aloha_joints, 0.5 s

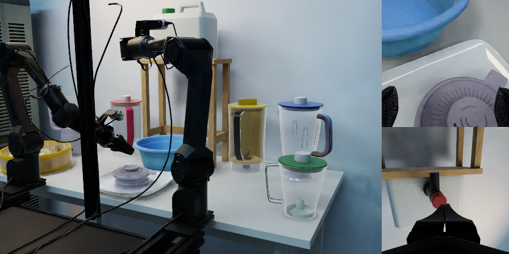R joints 67 84 -77 87 -53 -86, 310 12 436, 96 28 0, -28 96 1, 0. L joints -80 77 -22 -79 -37 40, 174 42 119, 68 -45 -57, -51 -86 7, 72. Camera -817 -725 421, 87 46 -18, 47 -88 -1
[-1.392, 1.342, -0.379, -1.372, -0.638, 0.707, 0.72, 1.177, 1.474, -1.342, 1.522, -0.932, -1.501, 0.00]

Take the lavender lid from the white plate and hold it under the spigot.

[-1.512, 1.396, -0.404, -1.472, -0.680, 0.785, 0.73, 1.177, 1.474, -1.342, 1.522, -0.932, -1.501, 0.00]
